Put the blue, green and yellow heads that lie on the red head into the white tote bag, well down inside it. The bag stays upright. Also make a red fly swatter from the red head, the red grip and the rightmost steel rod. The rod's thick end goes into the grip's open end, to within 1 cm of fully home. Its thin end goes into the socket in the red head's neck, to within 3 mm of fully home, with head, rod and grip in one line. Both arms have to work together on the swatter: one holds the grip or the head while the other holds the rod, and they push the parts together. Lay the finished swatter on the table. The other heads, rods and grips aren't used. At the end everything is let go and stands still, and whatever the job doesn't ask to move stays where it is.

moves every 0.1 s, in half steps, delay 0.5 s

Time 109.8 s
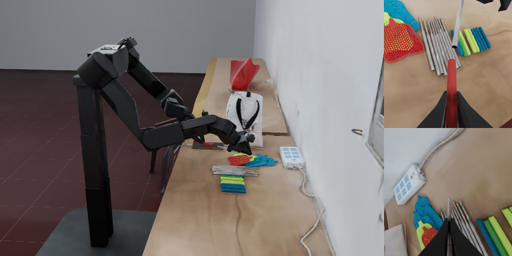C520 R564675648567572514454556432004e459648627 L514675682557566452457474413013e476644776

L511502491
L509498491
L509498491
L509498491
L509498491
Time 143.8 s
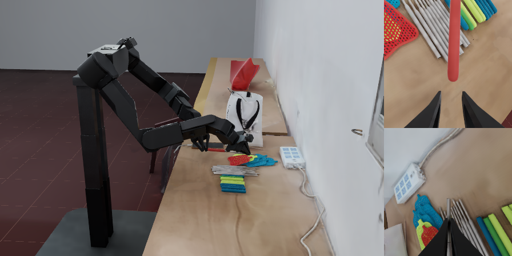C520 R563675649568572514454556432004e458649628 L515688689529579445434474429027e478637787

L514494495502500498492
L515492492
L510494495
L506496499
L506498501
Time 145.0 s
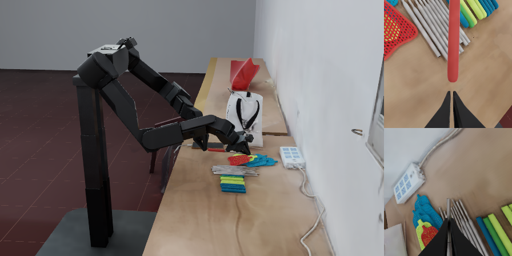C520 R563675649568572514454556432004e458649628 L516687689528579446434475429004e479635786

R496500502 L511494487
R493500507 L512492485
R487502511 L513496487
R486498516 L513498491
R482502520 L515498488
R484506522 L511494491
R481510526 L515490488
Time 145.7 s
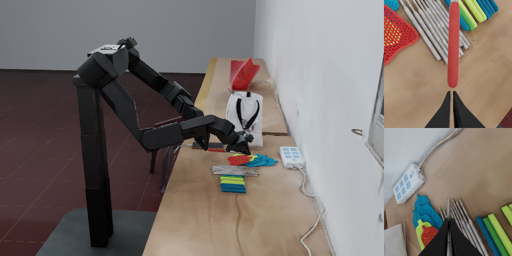C520 R563675648568573513453556432004e458649628 L518686687528579446434475429004e480635785

R477514529 L514486482
R479514528 L514486482
R481516528502494502496 L516482478
R486512524 L514486480
R491504515 L511492489
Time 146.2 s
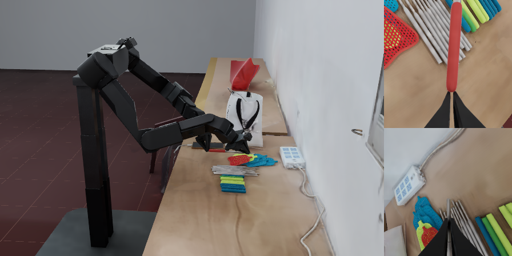C520 R562674648569572511453556432004e457650628 L519688687527581447434476429004e481635783

R491504511 L505494493
R491504511 L504494496
R493506511 L504494496
R493508511 L503492494
R493508509 L503492494
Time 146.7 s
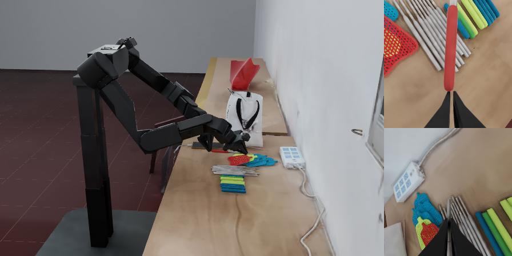C520 R560675650569572512453556432004e456651628 L522686684528580447434476429004e482634781

R495508509 L503492494
R495508509 L503492494
R495508509 L503492494
R495508509 L503492494
R495508509 L503492494
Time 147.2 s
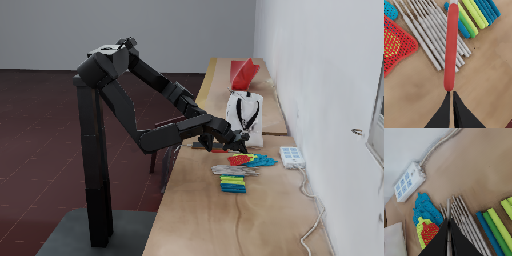C520 R560674651569571512454556431004e455652628 L522687684527581447434475429004e483634781

R495508509 L503492494
R495508509 L503492494
R495508509 L503492494
R493508509 L505490493
R491510511 L507490491
R491510511 L509490491
R489510513 L511488491
R491512513 L511486489
R493512513 L509484489
R493512513 L509484487
R493512513 L509482487
R493512513 L509482487
R493512513 L509482487
R493512513 L509484487
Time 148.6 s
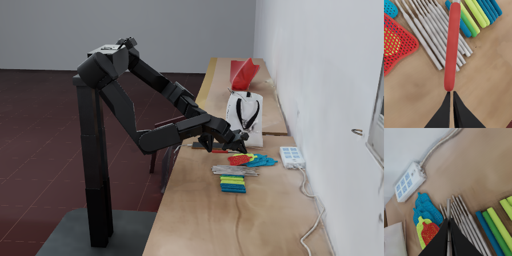C520 R560674651570571511454556432004e455652628 L522687685526581448434475429004e483634781

R493512513 L509482487
R493512513 L509484487
R493512513 L509482487
R493512513 L509482487
R493512513 L509482487
R493512513 L509482487
R495512511 L505484489
R497510510 L501484492
R499510508 L499484494
R501510506 L496486496
R502508504 L494488499
R504508502 L490490501
R504508500 L490490501
R502506500 L490490501
R504506500 L492490499
R504504500 L492490499
R502506498 L492492499
R502504498 L492492499
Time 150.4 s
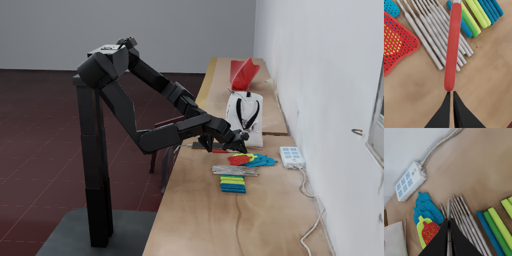C520 R560674651569571513455557431004e455652628 L522687685527581448435475428004e482634781

R502502500 L492492497
L496494498
hold
hold
hold
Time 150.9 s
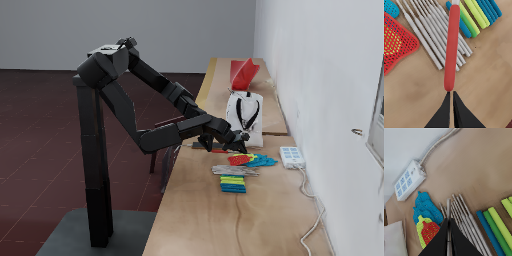C520 R560675651568572513454556431004e455652628 L521687685527580447434475429004e482634781

hold
hold
hold
R505498485 L486498516
R509496469 L471492529
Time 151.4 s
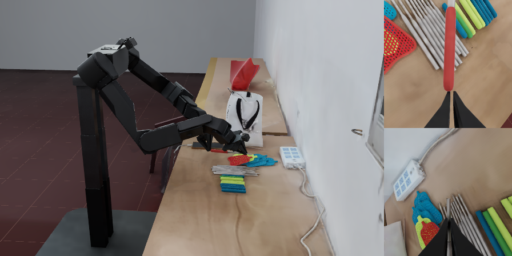C520 R560675651568572513454556431004e456651628 L520686684527580446434475429004e482634782

R506498457498498500496 L477488529502494496508
R503494447496496498496 L488494523503486494508
R493490448490488497496 L503494510503480490516
R484494457486480497496 L516490502505476485513
R475496472483472496496 L526492495505474487519
R470496483483468494496 L522492482505476487513
R464502486483468496496 L530498481505478487519
R464504486483468496496 L541508490505480487513
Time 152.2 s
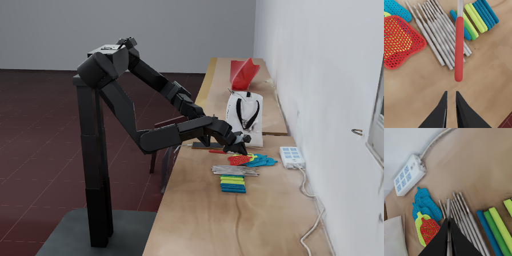C520 R559677650565573520461555426004e454650624 L522680691542577452443482420019e481635784

R466498485483468496496 L557522502509478489508
R466498485485468495496 L567530511509476491500
R468498485485468495496 L575530510509480493500e502514458
R468502485485470495496 L580530512507482493500e500512458
R478498482490482497496 L556534514504484500500
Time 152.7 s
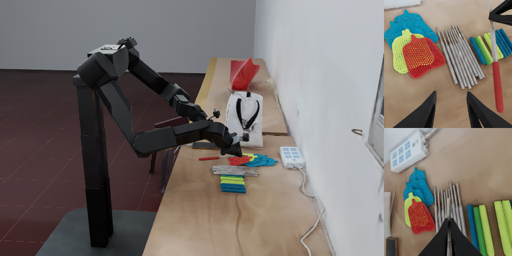C520 R552678652559575531488545412004e451648614 L531676689562569463459489410047e481637777

R478498482490482497496 L550546517508486501500
R475498489487476495496 L562542514506486497500
R478498484488482497496 L553542511506486501500
R478498482489480495496 L558538514506484501500
R477496488487474493496 L570534515506484497500
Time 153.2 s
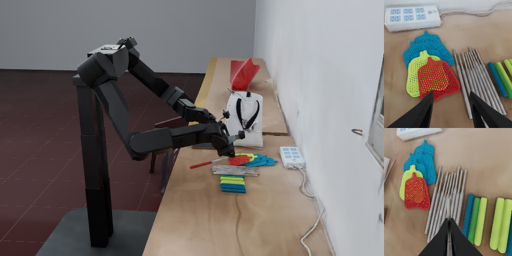C520 R545680653551577538513537408004e448645607 L548678691573563474470495405048e482639769

R480496482490480497496 L560530514506486499500
R482496480489480495496e490490481 L558534518506486501500
R480494484487476493496e492490481 L566538519504486500500
R486498479487484495496 L558534518506484499500
R481502476488480497496 L530526517506488503500
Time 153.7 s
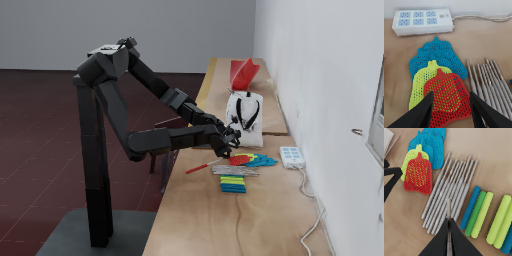C520 R539682655543580542532530410004e447644604 L560683691578559481478497403048e483639761

R474504483485470495496 L505520514505496506500
R474504479483468496496 L499516510503498506500
R477504474481470496496 L499512508
R477508472481470494496 L499512506
R475510476483470494496 L501512508
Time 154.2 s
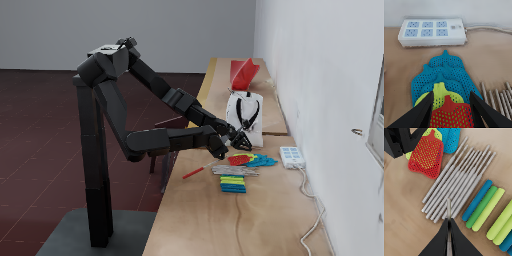C520 R533684657534582545551524418004e446641601 L573687693581557488486499401048e486636752

R473512475481470496496 L501510508
R475510474481470496496 L500506504
R477508476483468496496
R477510476483468496496
R477512476483470496496
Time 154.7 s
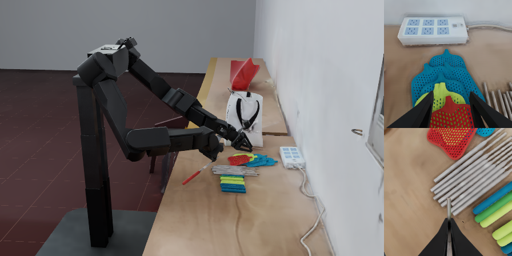C520 R522688659520588544578513439004e447637598 L573688694581558489486499401048e486636751

R475510476483470496496
R476510478483470496496
R476510478483468496496
R480510482487472495496
R486512483489478495496
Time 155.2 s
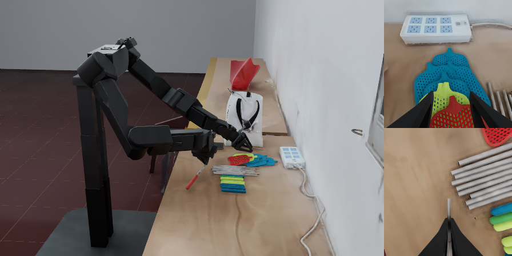C520 R514693660508592538594506466004e450634597 L573688695580559489487500401048e486636751

R494514484491488495496
R503514486496496496496
R505512485
R503508488
R503508490
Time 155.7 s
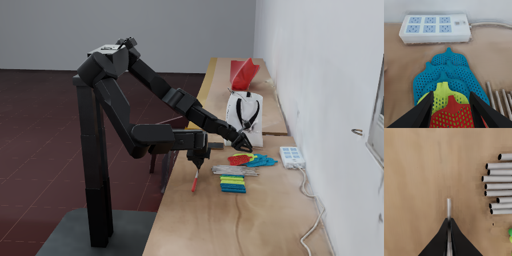C520 R507698659501596529600502490004e452633598 L573688694580559489487500401048e486636751

R503512490
R501516490
R499518488
R497516486
R497510488
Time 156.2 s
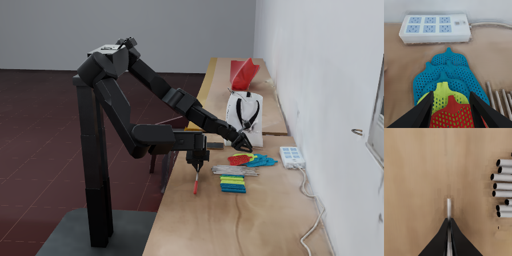C520 R507700658502596528600501492004e452633598 L573688694580559489487500401048e486636751

R497506488
R497504488
R497504488
R497504488
R497504488
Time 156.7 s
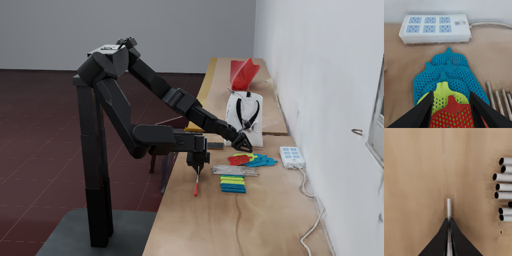C520 R507703658502596528600501492004e452634599 L573688694580559489487500401048e486636751

R497504490
R499502492
R498502496
R497502494
R498502496
R498502496
R500502496
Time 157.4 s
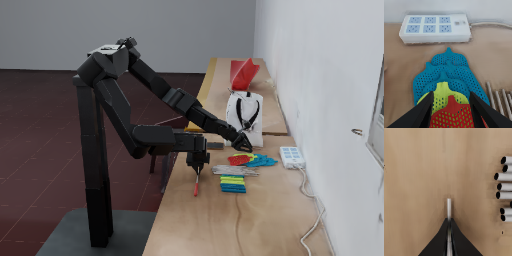C520 R507703658502596528600500492004e452634599 L573688694580559489487500401048e486636751

R500500496
R500500496
hold
R500500498500500500522
R500500498500500500522
R502500498500500500518
R504496504
R504498504
R504498504
R504498504
R504480502
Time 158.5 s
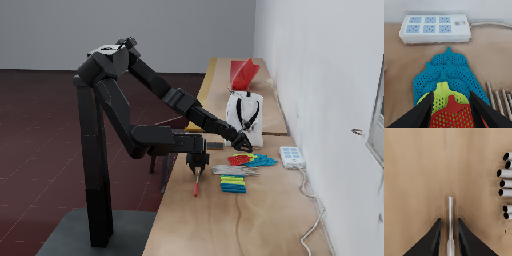C520 R506704657501596528600501492024e451634599 L573688694580559489487500401048e486636751

R504464500
R503462492514498497500
R506462479525498491500
R508474457527502493506
R501482456534504495506
R496496458532504497506
R492502459524504500500
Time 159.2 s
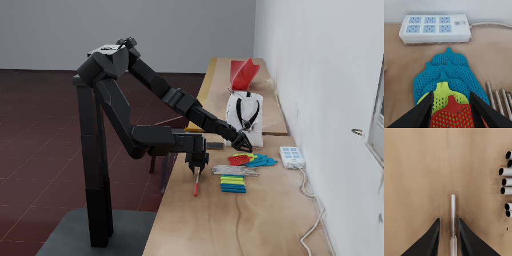C520 R505701658500595532600503492025e450633597 L573688694580559489487500401048e486636751

R498498464520504500500
R502496478512504499500
R500498482508504499500
R496498484512502499500
R498500478512502501500
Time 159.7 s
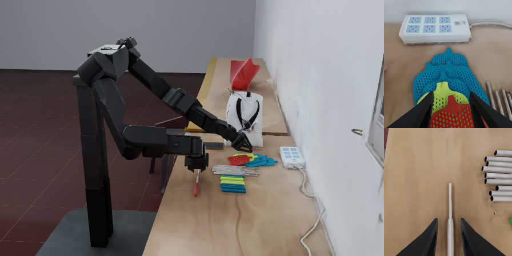C520 R505697650505583556600500492031e445631591 L573688694580559489487500401048e486636751

R497498474512502501500
R500498476512504499500
R500496480508502499500
R499500486e503486492
R501500494e504488496
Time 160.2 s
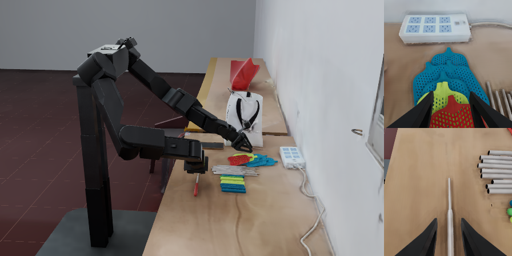C520 R505697647506575565600499492032e442630589 L573688694580559489487500401048e486636751

R500496496
R508490495
R508488497
R506492495
R502494498
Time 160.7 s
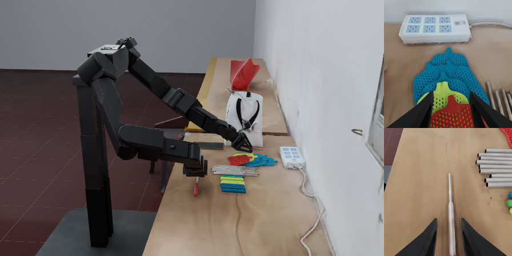C520 R504698644506572570600500491032e442629588 L573688694580559489487500401048e486636751

hold
hold
hold
hold
R505508508500498500496
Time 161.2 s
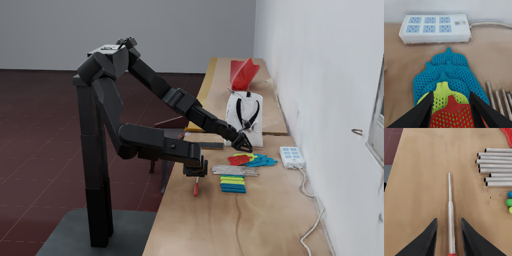C520 R505697643507571570600500490032e442628587 L573688694580559489487500401048e486636751

R509516511502496500500
R509518509
R506520516500498502495
R501520512500498500495
R503522508
R503520508
R501522508
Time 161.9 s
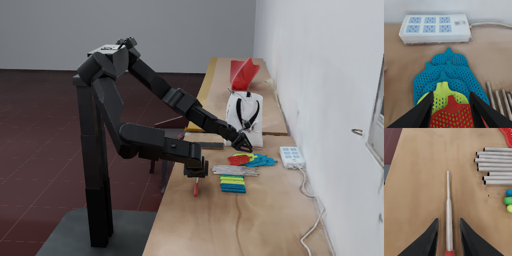C520 R506698643507571570600499491028e443628588 L573688694580559489487500401048e486636751

R501520510
R501512506
R501508508
R501506508
R501506508
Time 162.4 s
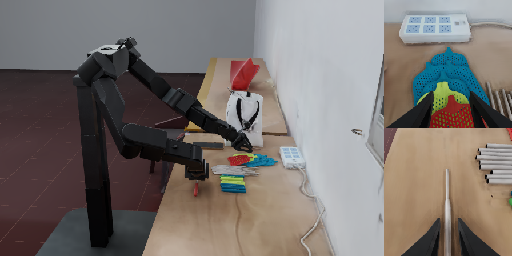C520 R507701644506571570600499492024e445629589 L573688694580559489487500401048e486636751

R501506508
R501506508
R501504508
hold
hold
hold
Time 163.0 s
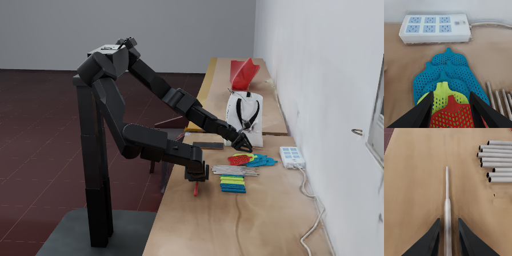C520 R507703644506571570600499492024e445629590 L573688694580559489487500401048e486636751

R500498500500498500476
R500500500500498500476
R502500500500500500489
R500500500500500500493
R498498502500500500493
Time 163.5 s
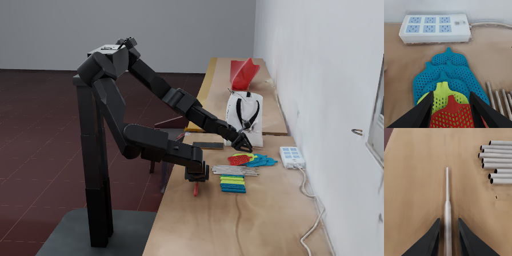C520 R507703644506571570600499492017e446630591 L573688694580559489487500401048e486636751

R498500500500500500493
hold
hold
hold
hold
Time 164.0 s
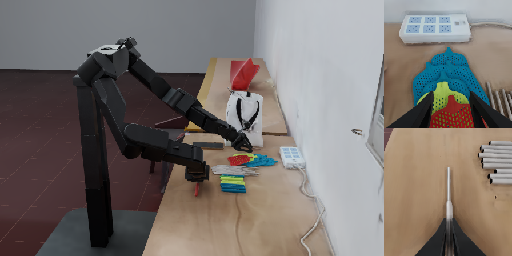C520 R507703644506571570600499493008e446630591 L573688694580559489487500401048e486636750

L506512499500500500487
L510522501500500500487
L509520505500496500494
L511516509500496500490
L511514505498498500489
L511514507500498500494
L511508505
L509508505
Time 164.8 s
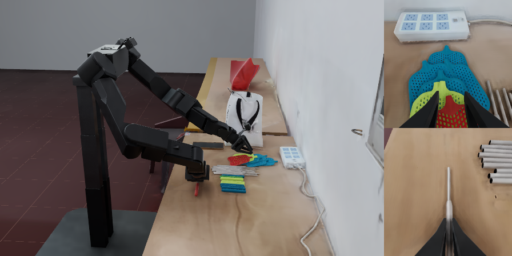C520 R507703644506571570600499493008e446630591 L573692693580558489486500401032e486636748

L507508505
L507512505
L507508505
L505502506
L504496504
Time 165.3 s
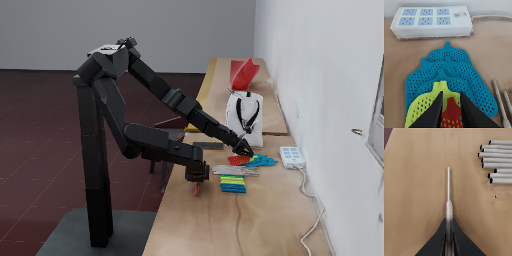C520 R507703644506571570600499493008e446630591 L575696693580558489486500401022e486635745

L504496504
L504496504
L504496504
L504496502
L504496502
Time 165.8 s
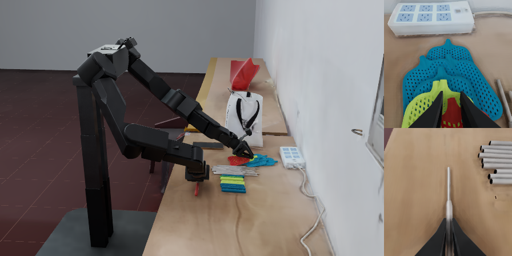C520 R507703644506571570600499493008e446630591 L575698694580559489486500401022e486635743

hold
hold
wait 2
L500500500500500500478
L500500500500500500478
L500500498500500500491
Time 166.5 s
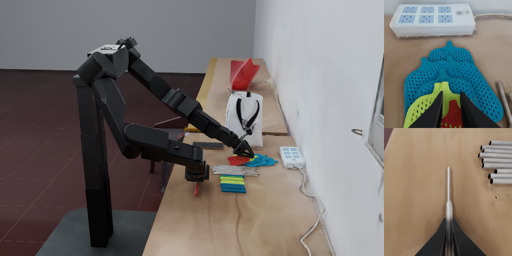C520 R507703644505571570600499493008e446630591 L575697694580558489487500401022e486635743

L500500500500500500493
L500500500500500500493
L500500500500500500493
hold
hold
hold
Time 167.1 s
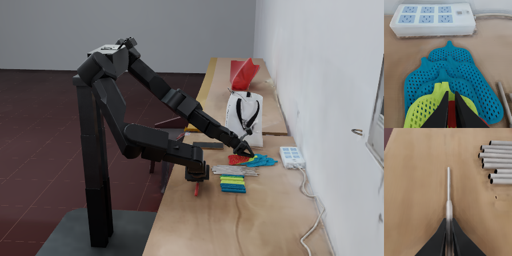C520 R507703644505571570600499493008e446630591 L575697694580558489487500401008e486635744

hold
R500488498 L494488501
R500476496 L490474501
R502468500 L480462486498506498493
R504466498 L473464491500508498493
R503468510502502496493 L454472483502514498493
R504468520501502494493 L438474468500518498493
R500472524 L431474457500522496493
R502472524502502496493 L429472453500526496493
R504478516 L447482469500520498493
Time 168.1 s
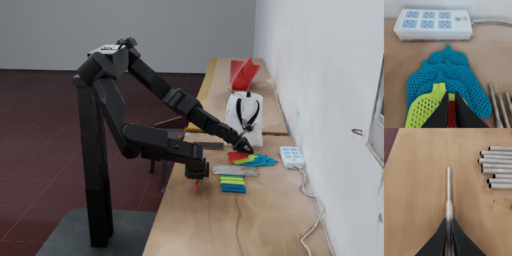C520 R507699645505572570600500493008e445629590 L574690693580559490488499401008e486635748

R500478520501502494493 L448486481502520498493
R500476522501504494493 L442488486504524500493
R499472526 L434492489502532498493
R503474526502500496493e500496496 L437494494502536498493
R506482523 L441504510504538500493
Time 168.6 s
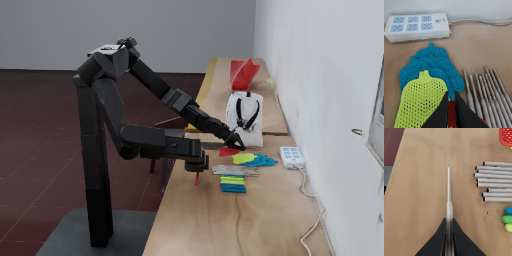C520 R507693651508571570600497492008e443630589 L561683684578559478474498404008e484638756

R502490524 L448508517504540498493
R504494516 L452510525504538500493e485496574
R503494510 L452508525504538500493e487492568
R503494510 L452508525502538500493
R503494510 L453508527502538500493
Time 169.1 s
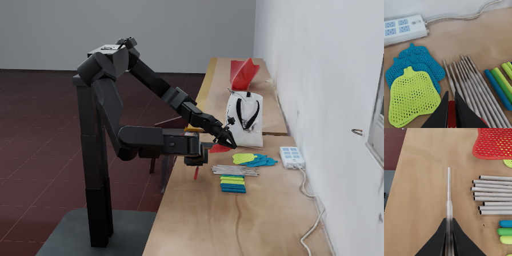C520 R507690657512571569599493490008e441631589 L548680681569558457447500415008e484637768

R503494510 L455510529504536500493
R503494506 L460502524504538498493
R504494504 L460498522504538498493
R504494500 L463504528504536498493
R504496500 L463508532504536500493
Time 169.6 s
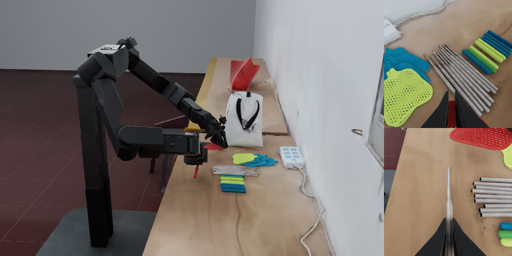C520 R507690658512571569599493490008e442631589 L537682684550560437421501439008e483633781

L465512534506536499493
L474514537506534497493
L476518541508534497493e504480516
L474522539510534497493e505484510
L477520533506532499493
